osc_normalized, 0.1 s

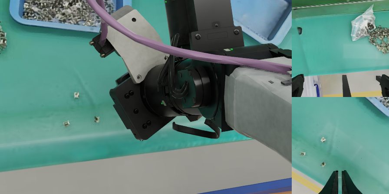R 303 -142 49, 33 28 -90, 60 -80 -3, 4. L 275 277 316, 49 1 -87, 2 -100 -1, 90. Camera 3 3 714, 40 -23 -89, -9 -97 21

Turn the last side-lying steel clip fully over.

[0.010, 0.009, 0.013, -0.086, 0.146, -0.048, 1.00, 0.000, 0.000, 0.000, 0.000, 0.000, 0.000, -1.00]
